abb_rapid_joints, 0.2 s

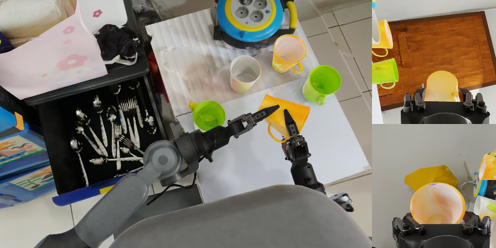R joints 43 -37 -149 128 130 38 -59, 297 -299 201, 98 5 19, 19 -17 -97, 88. L joints 44 -74 29 -98 -101 20 12, 312 -281 204, 17 -96 21, -19 18 97, 65. Camera 105 -20 982, 28 -7 -96, -25 -97 0
T_ROB_R: MoveAbsJ [42.6,-37.0,-149.4,127.6,129.9,37.9,-58.5], vmax, fine, tool0;
T_ROB_R: g_MoveTo 88.4;
T_ROB_L: MoveAbsJ [44.2,-73.8,29.5,-97.6,-100.6,19.9,12.3], vmax, fine, tool0;
T_ROB_L: g_MoveTo 64.7;

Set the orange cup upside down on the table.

T_ROB_R: g_MoveTo 89.4;
T_ROB_L: MoveAbsJ [44.2,-73.9,29.4,-97.2,-100.6,19.8,12.4], vmax, fine, tool0;
T_ROB_L: g_MoveTo 56.4;
